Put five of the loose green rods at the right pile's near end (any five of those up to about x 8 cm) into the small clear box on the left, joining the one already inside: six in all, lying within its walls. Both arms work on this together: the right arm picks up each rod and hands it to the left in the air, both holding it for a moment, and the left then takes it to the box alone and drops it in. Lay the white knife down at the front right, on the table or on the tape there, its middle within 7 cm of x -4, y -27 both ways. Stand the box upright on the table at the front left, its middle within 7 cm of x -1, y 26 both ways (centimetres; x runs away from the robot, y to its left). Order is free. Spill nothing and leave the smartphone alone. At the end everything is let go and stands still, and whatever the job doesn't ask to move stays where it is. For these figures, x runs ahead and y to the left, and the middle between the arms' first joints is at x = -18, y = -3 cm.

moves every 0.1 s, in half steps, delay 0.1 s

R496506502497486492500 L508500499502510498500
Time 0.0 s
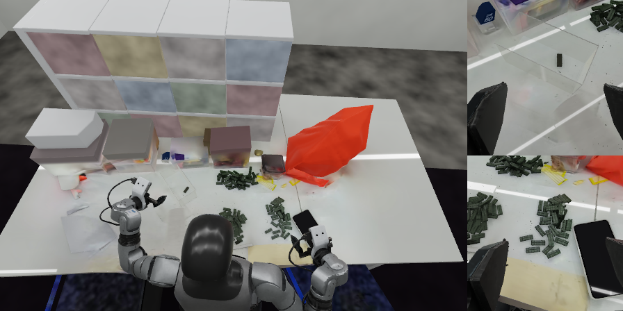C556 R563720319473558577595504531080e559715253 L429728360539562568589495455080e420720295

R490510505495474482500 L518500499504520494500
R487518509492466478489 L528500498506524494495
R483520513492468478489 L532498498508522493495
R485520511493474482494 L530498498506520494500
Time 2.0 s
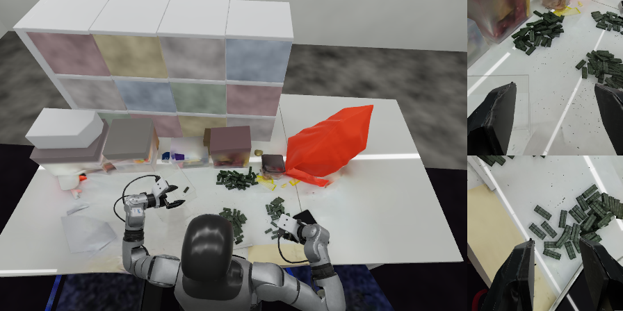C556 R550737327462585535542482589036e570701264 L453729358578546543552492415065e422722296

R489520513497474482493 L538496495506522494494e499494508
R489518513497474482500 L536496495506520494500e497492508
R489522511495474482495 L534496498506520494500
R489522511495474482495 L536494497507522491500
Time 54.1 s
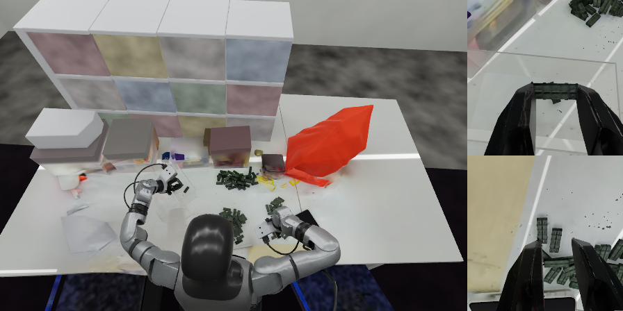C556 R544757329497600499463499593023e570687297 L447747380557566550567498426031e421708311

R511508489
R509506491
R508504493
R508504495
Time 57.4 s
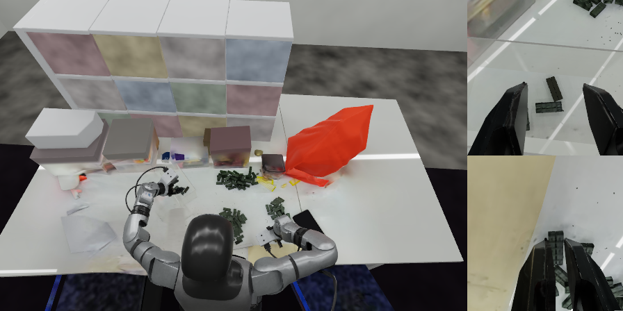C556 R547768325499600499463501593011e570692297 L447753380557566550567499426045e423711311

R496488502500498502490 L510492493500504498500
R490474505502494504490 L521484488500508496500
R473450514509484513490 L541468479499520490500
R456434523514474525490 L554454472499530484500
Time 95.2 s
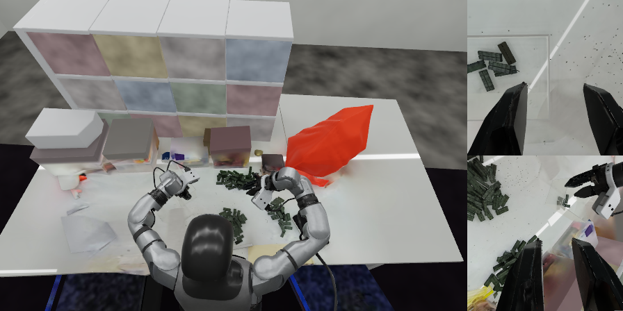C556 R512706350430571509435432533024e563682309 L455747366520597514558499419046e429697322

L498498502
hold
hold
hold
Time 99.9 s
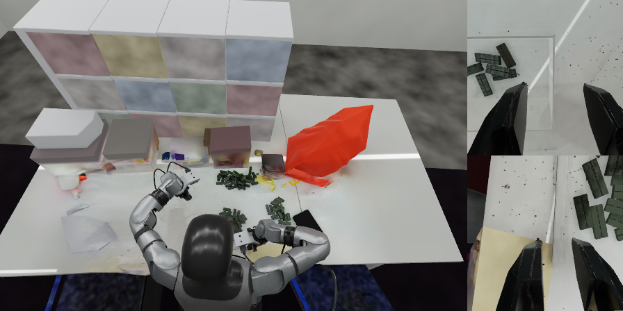C556 R517764317467594490475501597024e566697302 L455751367521597513559499419046e430699323

R500516502 L498524500
R500516502 L500528500
R500518500 L498530500
R500514502 L498524500
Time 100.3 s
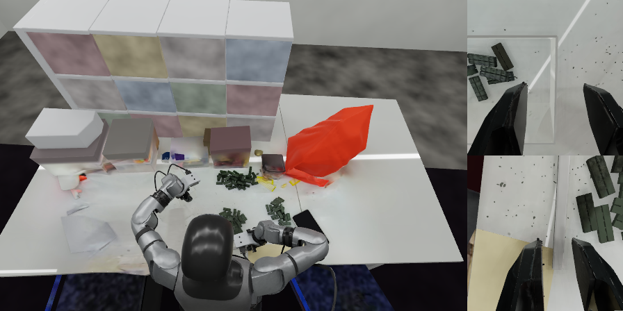C556 R516767317467594490475501597024e566698303 L455755367520597513559499419046e431701323

R500508502 L498514500
R498504502 L500510500
R498502500500500500476 L500508500500500500460
R498502500500500500476 L500508498500500500460
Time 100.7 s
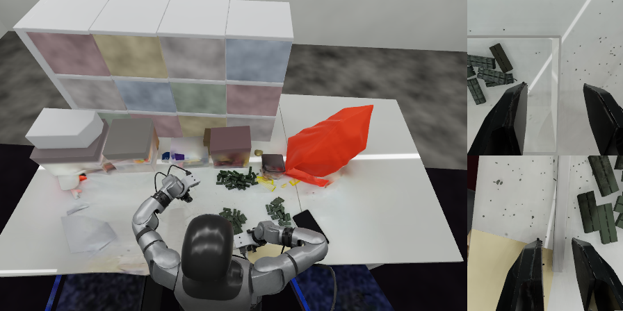C556 R516768317467594490475501597017e566699303 L455757367520597514559499420039e431703322

R500502500500500498489 L498506498500500502468
R500502500500500498491 L498506498498500502488
R502502500498500498491 L500504496
R502502500500500500491 L500504496
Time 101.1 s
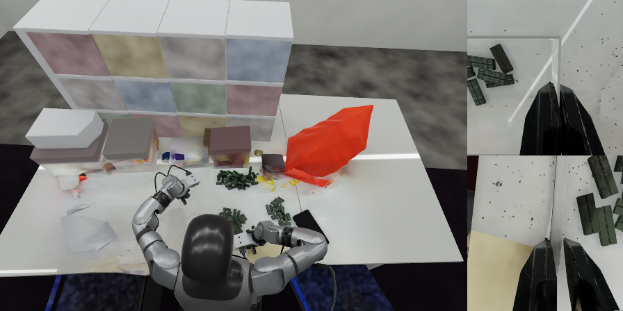C556 R516768317467594490474501597010e565699303 L454757367520597515559500420002e431703322

L500504496
R508490499 L495492490
R514478499 L493480486
R532460496498502500491 L486462471500494500499
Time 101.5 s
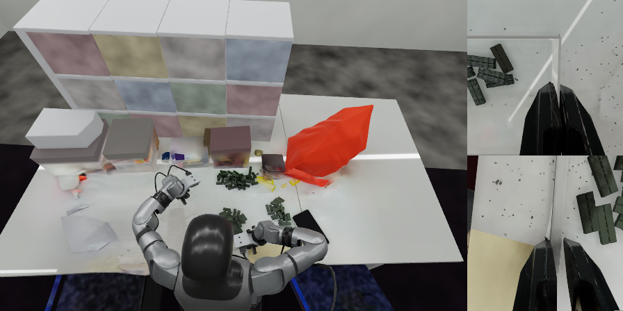C556 R517767317467594490475501597010e566698302 L454757366520597514560499420002e430702322

R538446493 L481448463502488498499
R560432492498502504491 L474430444504484498499
R571424489498502504491 L469422426502486498499
R571426489 L468424424504486498499
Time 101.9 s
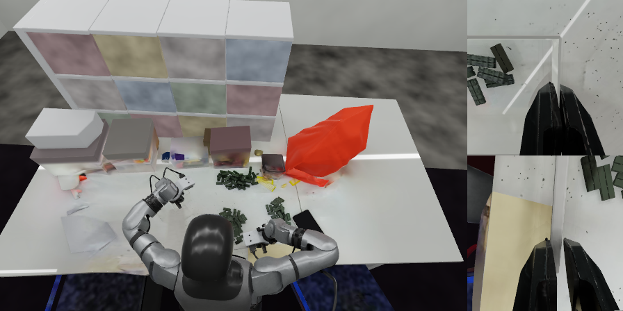C556 R528759317469595491478502597010e570689295 L449749358518597514565499424002e424699317

R561434490500500506491 L473430432504486498499
R534460496500500506491 L491456457502492496499
R512480499 L504480476498498494499
R496494498 L510496495
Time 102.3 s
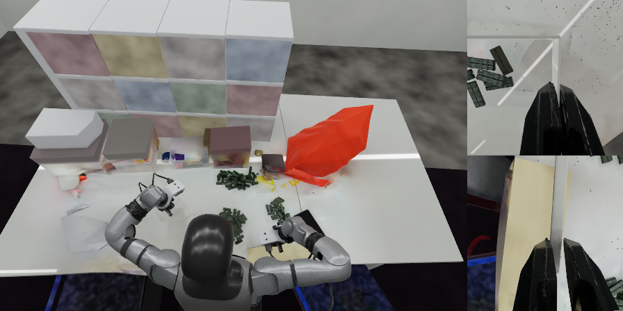C556 R538750315468594492478501597010e572678286 L444739348516597516571500429002e417692309

R498496500 L502496502
L500496504
L500496502
L498496502
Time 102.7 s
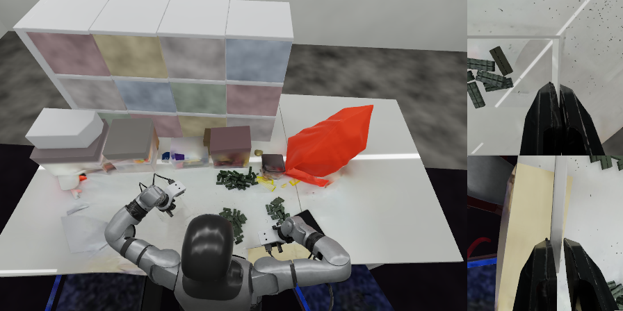C556 R538749315467594491477501597010e572678286 L445739347518597515570498429002e417692309

hold
hold
hold
hold
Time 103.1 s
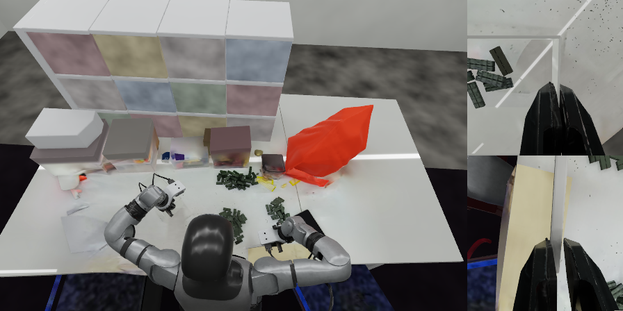C556 R538749315466594491478501597010e572678285 L445738347518597516570499429002e416692309

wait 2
R508504499 L495506490500496500499
R516510499 L489510481
R524514498 L488510475500494500499
R526516498 L490508477
R526514498 L494508474502496498499e486478467
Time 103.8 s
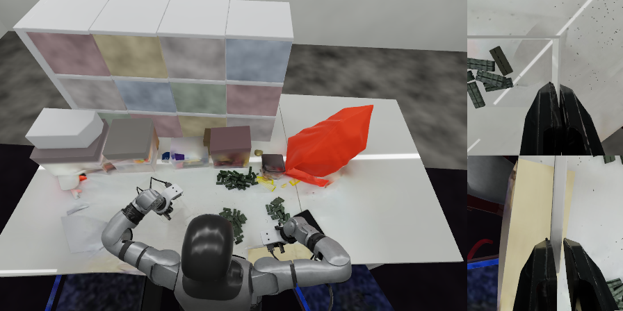C556 R540750315465593491479502598010e572678285 L442740344517597516573499431002e415692306

R520512499 L495506480e488470471
R520512499 L496510476500496498499
R522514498 L498520472
R524516498 L490518469498496498499
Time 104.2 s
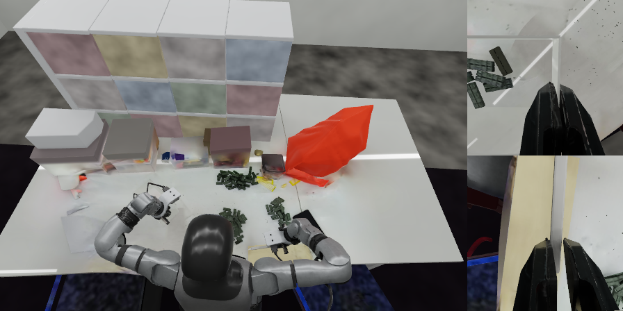C556 R543752315466593491479502598010e572679285 L440741341516597518574500433002e413688301

R524518498 L492516473500496498499
R522518498500500500491 L494516474
R522518496 L494516474500496498499
R520516497 L494514474
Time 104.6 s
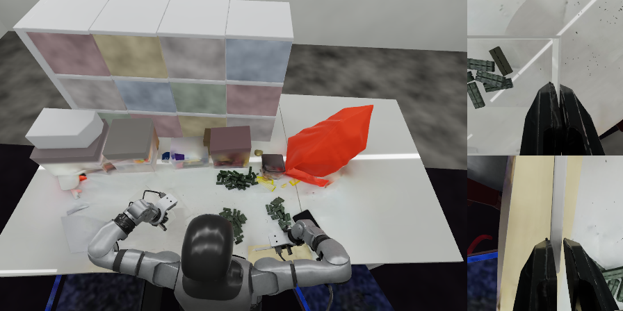C556 R547755314466593491479502598010e572680285 L438744336515597519576500435002e412684295

R518516497 L492516475498496498499
R520518497 L492520473498494498499
R520520497 L490522471498494498499
R522522496 L490522469498494498499
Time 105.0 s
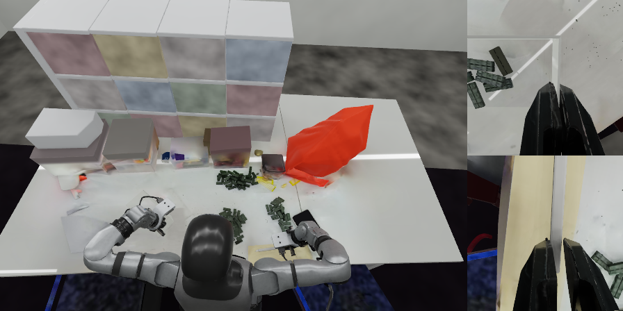C556 R550757314465593491480502598010e572681285 L436746332515597519578501437002e412679291

R522520496 L490522469498494498499
R522520496 L488524467498494498499
R520518497500500498491 L488522471498494498499
R516522497 L488526473496494500499
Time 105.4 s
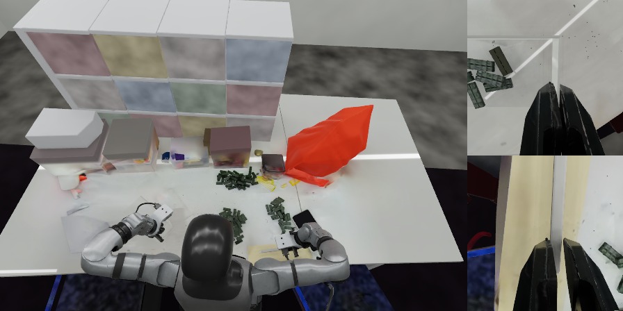C556 R554760314465593492480501598010e572683286 L435749327516597520579500439002e413674288

R516524497 L488530473496492500499
R514526495 L486534471496490500499
R516526495 L488534471496490500499
R512524495 L488530479496492500499
